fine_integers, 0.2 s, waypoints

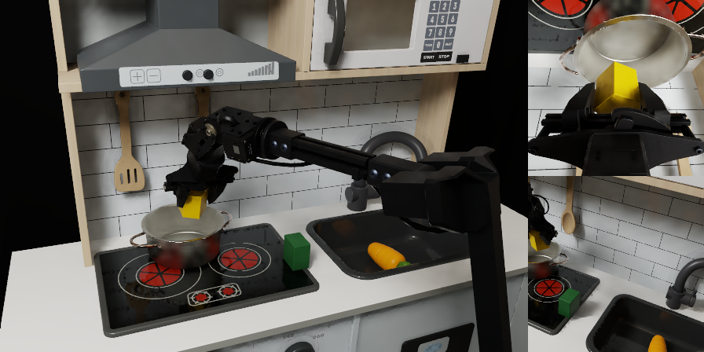R 427 162 162, 58 6 -81, -5 100 3, 40. Camera -190 334 467, 84 -38 -39, -40 -92 3
42728,16204,16187,-528,25167,639,3980

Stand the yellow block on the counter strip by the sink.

40001,13956,18208,-415,25241,669,0
